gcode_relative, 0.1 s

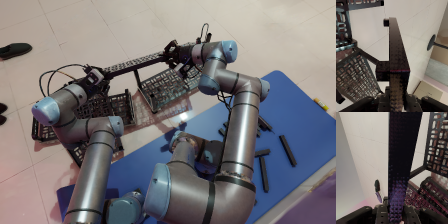R 467 -229 385, 71 48 -52, -63 9 -77, 22. L 505 21 385, 51 -70 -50, 63 -9 77, 22. Camera -2 24 1003, 34 -20 -92, -51 -86 0

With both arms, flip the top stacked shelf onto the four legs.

T1 G91 G1 X-1.9 Y-5.1 Z-2.1 A-0.2 B-1.0 C0.3 S0.0
T2 G91 G1 X-2.0 Y-4.7 Z-2.1 A-0.1 B-1.3 C0.0 S0.0
